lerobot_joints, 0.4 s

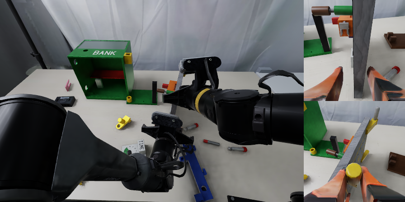R joints 55 76 -41 -72 41 101, 294 -115 216, 84 8 -54, 9 -100 -2, 20. L joints -69 125 -58 -73 -58 28, 287 -78 81, 91 -25 -32, -27 -96 -3, 35. Camera -14 -12 481, 72 0 -70, 0 -100 0
{"right_j1.pos": 54.6, "right_j2.pos": 76.3, "right_j3.pos": -41.5, "right_j4.pos": -72.3, "right_j5.pos": 40.9, "right_j6.pos": 101.2, "right_grip.pos": 20, "left_j1.pos": -68.9, "left_j2.pos": 124.8, "left_j3.pos": -58.2, "left_j4.pos": -72.5, "left_j5.pos": -57.6, "left_j6.pos": 27.7, "left_grip.pos": 35}

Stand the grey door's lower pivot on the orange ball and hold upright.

{"right_j1.pos": 54.6, "right_j2.pos": 76.3, "right_j3.pos": -41.5, "right_j4.pos": -72.3, "right_j5.pos": 40.9, "right_j6.pos": 101.2, "right_grip.pos": 0, "left_j1.pos": -67.4, "left_j2.pos": 126.2, "left_j3.pos": -59.6, "left_j4.pos": -70.1, "left_j5.pos": -56.1, "left_j6.pos": 26.6, "left_grip.pos": 34}
